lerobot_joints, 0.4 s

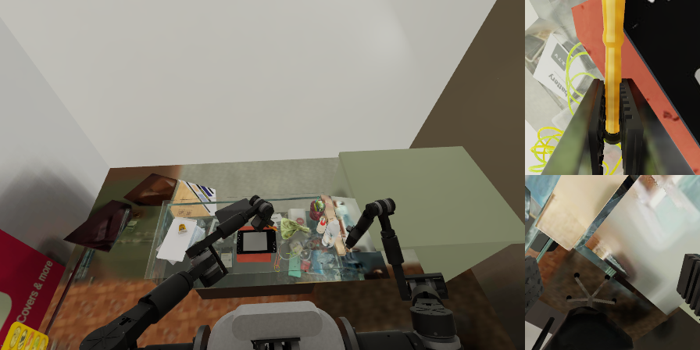R joints -65 61 85 -104 35 124 -28, 483 -430 96, 0 0 -100, 67 -75 0, 80. L joints -140 -115 147 -30 -34 67 79, 637 -15 18, 9 -20 -98, -79 58 -19, 8. Camera -43 21 1268, 64 -2 -77, -5 -100 -2
{"right_j1.pos": -64.6, "right_j2.pos": 60.9, "right_j3.pos": 84.6, "right_j4.pos": -103.6, "right_j5.pos": 35.1, "right_j6.pos": 124.2, "right_j7.pos": -28.2, "right_grip.pos": 100, "left_j1.pos": -140.0, "left_j2.pos": -114.9, "left_j3.pos": 147.1, "left_j4.pos": -30.3, "left_j5.pos": -34.3, "left_j6.pos": 67.4, "left_j7.pos": 78.9, "left_grip.pos": 10}

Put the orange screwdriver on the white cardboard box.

{"right_j1.pos": -64.6, "right_j2.pos": 60.9, "right_j3.pos": 84.6, "right_j4.pos": -103.6, "right_j5.pos": 35.1, "right_j6.pos": 124.2, "right_j7.pos": -28.2, "right_grip.pos": 100, "left_j1.pos": -140.0, "left_j2.pos": -114.2, "left_j3.pos": 147.2, "left_j4.pos": -33.3, "left_j5.pos": -34.2, "left_j6.pos": 69.5, "left_j7.pos": 77.7, "left_grip.pos": 0}
